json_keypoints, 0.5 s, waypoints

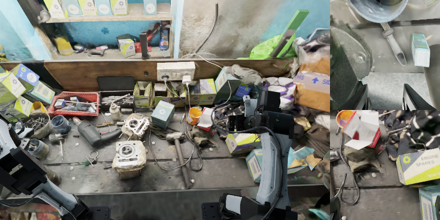R 276 -352 306, 49 1 -87, -1 -100 -1, 98. L 226 588 161, -18 17 -97, -8 -98 -16, 35. Camera -98 -24 965, 57 -3 -82, -3 -100 1
{"right": {"points": [217.8, -353.2, 410.7, 276.7, -293.1, 306.7, 275.7, -411.3, 305.0]}, "left": {"points": [247.8, 568.0, 277.7, 223.8, 560.8, 157.1, 228.1, 615.3, 165.7]}}

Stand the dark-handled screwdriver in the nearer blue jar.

{"right": {"points": [217.8, -353.2, 410.8, 276.8, -293.1, 306.9, 275.8, -411.3, 305.1]}, "left": {"points": [169.5, 601.2, 191.4, 193.2, 572.2, 74.1, 166.4, 620.7, 69.9]}}
